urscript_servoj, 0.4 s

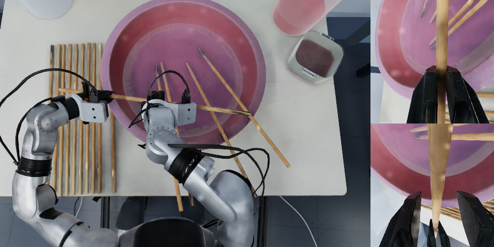R joints -152 -18 122 25 -93 -47 -39, 342 39 238, 50 12 -86, -86 3 -50, 36. L joints -60 68 -26 14 -20 -5 -64, 371 152 202, 49 -66 -57, -78 -3 -63, 8. Camera 155 4 859, 21 -7 -97, -1 -100 7
servoj([-2.6615, -0.3121, 2.1335, 0.4321, -1.6225, -0.8217, -0.6887]) # right
rq_move(144) # right
servoj([-1.0420, 1.1933, -0.4538, 0.2522, -0.3454, -0.0857, -1.1129]) # left
rq_move(229) # left

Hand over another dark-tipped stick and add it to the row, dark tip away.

servoj([-2.7778, -0.4620, 2.1228, 0.3420, -1.5589, -0.8937, -0.7094]) # right
rq_move(143) # right
servoj([-0.9752, 1.2538, -0.4435, 0.2749, -0.4222, 0.0607, -1.1242]) # left
rq_move(254) # left
